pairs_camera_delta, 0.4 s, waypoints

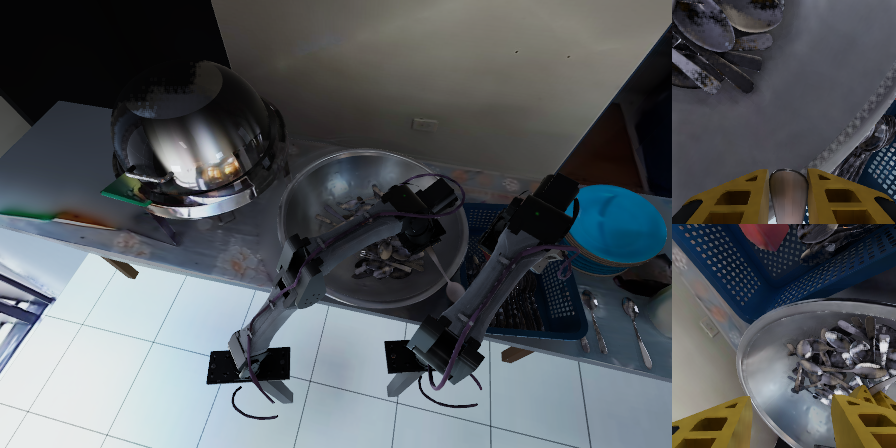R 351 24 753, 13 8 99, -60 80 1, 37. L 230 52 877, 39 37 84, 85 -50 -17, 15. Camera 961, -2 -54 -84

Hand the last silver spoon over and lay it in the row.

R: position x=-32 y=+52 z=+10 rotation rx=+1.2 ry=-1.0 rz=+0.0 grip=+1 | L: position x=+17 y=+11 z=-17 rotation rx=-2.3 ry=-4.3 rz=-15.1 grip=-15
